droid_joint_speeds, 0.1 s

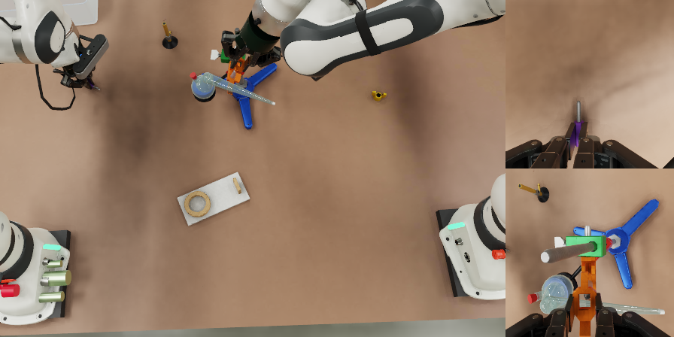R joints 7 18 46 -120 -3 152 62, 378 9 225, 7 37 -93, -14 -92 -37, 26. L joints -14 24 2 -133 -6 155 114, 483 441 14, -6 2 -100, -88 47 6, 10. Camera -185 -6 1067, 34 0 -94, -5 -100 -2

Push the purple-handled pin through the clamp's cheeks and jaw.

[0.00, 0.00, 0.00, 0.00, 0.00, 0.00, 0.00, 1.00, -0.01, 0.01, 0.00, 0.00, 0.00, 0.02, 0.01, 1.00]
